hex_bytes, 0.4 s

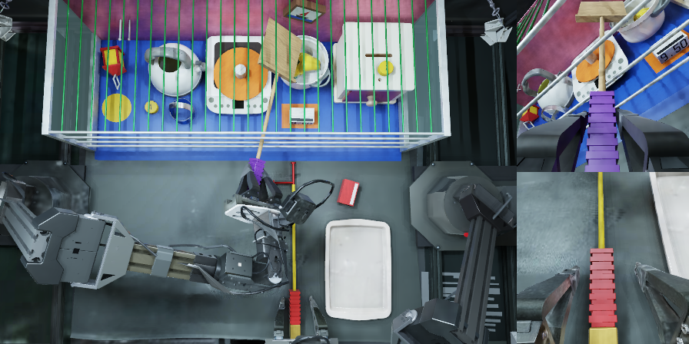R 101 836 -217, -1 54 84, 100 0 1, 56. L 5 730 71, -9 40 91, 76 62 -20, 22. Camera 853, 2 100 9, 100 -2 0

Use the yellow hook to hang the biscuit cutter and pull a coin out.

80180780280080080023D7F9805808800800800FFF
